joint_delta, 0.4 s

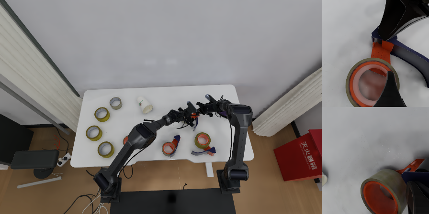R joints -6 137 -76 68 37 -34, 446 -234 72, 27 52 -81, -42 -70 -58, 0. L joints -46 148 -111 -17 20 28, 387 -172 107, 29 -53 -79, -87 -49 0, 45. Camera -100 35 1180, 47 -1 -88, -6 -100 -2

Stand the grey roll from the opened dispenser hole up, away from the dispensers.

R501524508482480506500 L557466518481566558562
